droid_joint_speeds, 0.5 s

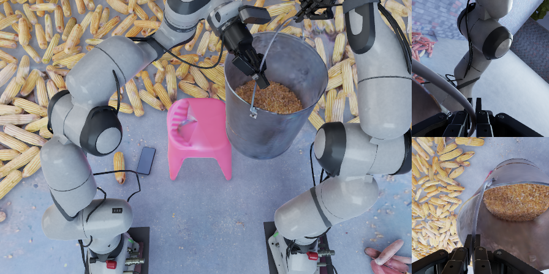R joints 23 -11 -30 -76 24 70 63, 450 -294 782, 8 46 -88, -87 -41 -29, 7. L joints 3 17 -49 -77 -59 71 56, 244 -171 755, -85 -43 -29, -52 63 58, 8. Camera -359 -6 1521, 51 -1 -86, -4 -100 -1

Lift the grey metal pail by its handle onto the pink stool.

[-0.01, -0.14, 0.01, -0.11, -0.20, -0.21, -0.07, 1.00, 0.01, -0.06, -0.04, -0.12, 0.09, -0.13, 0.10, 1.00]
